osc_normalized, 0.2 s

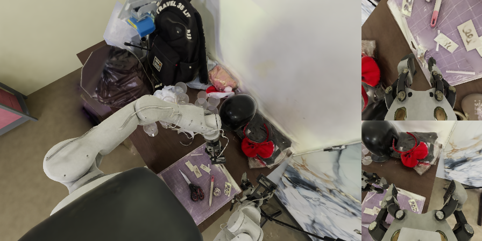R 457 -242 175, 81 12 -57, 16 -99 1, 120. L 425 -47 37, -21 -58 -79, -78 58 -23, 32. Camera 206 0 997, 22 24 -95, 74 -67 0

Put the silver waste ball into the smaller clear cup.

[0.000, 0.000, 0.000, 0.000, 0.000, 0.000, -1.00, 0.000, -0.002, -0.053, 0.005, 0.003, 0.000, 0.47]
